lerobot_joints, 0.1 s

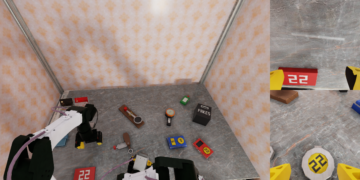R joints 83 123 70 -63 57 119, 169 -35 34, 80 -34 -50, -37 -93 3, 58. L joints -10 98 69 -70 3 -21, 251 234 84, -18 -2 -98, 15 -99 -1, 76. Camera -49 8 800, 69 -3 -72, -6 -100 -1
{"right_j1.pos": 83.2, "right_j2.pos": 123.3, "right_j3.pos": 69.9, "right_j4.pos": -63.1, "right_j5.pos": 56.9, "right_j6.pos": 119.1, "right_grip.pos": 62, "left_j1.pos": -10.1, "left_j2.pos": 98.2, "left_j3.pos": 68.9, "left_j4.pos": -70.3, "left_j5.pos": 3.4, "left_j6.pos": -21.3, "left_grip.pos": 82}

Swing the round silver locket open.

{"right_j1.pos": 82.0, "right_j2.pos": 123.0, "right_j3.pos": 68.0, "right_j4.pos": -60.0, "right_j5.pos": 55.7, "right_j6.pos": 119.4, "right_grip.pos": 63, "left_j1.pos": -10.1, "left_j2.pos": 98.3, "left_j3.pos": 68.9, "left_j4.pos": -70.3, "left_j5.pos": 3.4, "left_j6.pos": -21.3, "left_grip.pos": 82}
